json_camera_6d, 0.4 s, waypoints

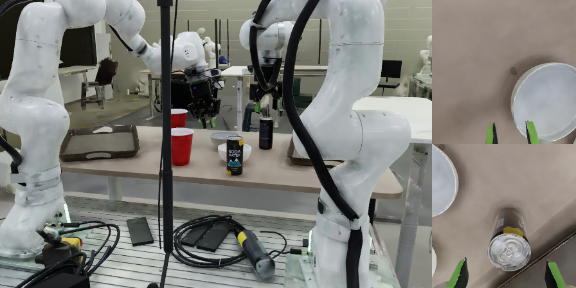R 187 -126 1435, 0 96 27, 84 -15 52, 80. L -29 -74 1473, 22 96 16, 86 -11 -51, 32. Camera 429, 0 -96 -28
{"right": {"position": [0.187, -0.126, 1.435], "rotation": [-0.537, -0.230, 0.812, 0.844, -0.146, 0.517], "gripper": 0.080}, "left": {"position": [-0.029, -0.074, 1.473], "rotation": [0.470, -0.249, 0.846, 0.855, -0.107, -0.507], "gripper": 0.032}}

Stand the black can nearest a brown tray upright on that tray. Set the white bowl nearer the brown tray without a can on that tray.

{"right": {"position": [0.187, -0.127, 1.434], "rotation": [-0.531, -0.239, 0.813, 0.847, -0.152, 0.509], "gripper": 0.080}, "left": {"position": [-0.022, -0.075, 1.475], "rotation": [0.469, -0.246, 0.848, 0.856, -0.107, -0.505], "gripper": 0.032}}
